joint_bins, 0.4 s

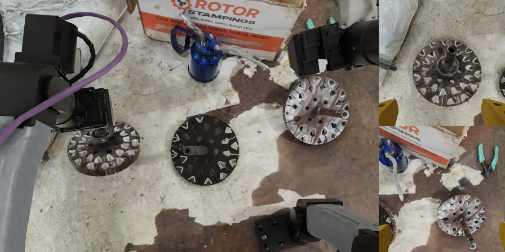R joints -14 76 97 -82 -6 -12, 274 -278 303, 48 -1 -88, -1 -100 1, 93. L joints -19 89 93 -82 -6 -12, 293 147 224, 23 3 -97, -10 -99 -5, 68. Camera 57 10 801, 28 -7 -96, -26 -97 0

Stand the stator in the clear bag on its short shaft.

128 128 128 128 128 128 255 125 133 115 141 128 127 163
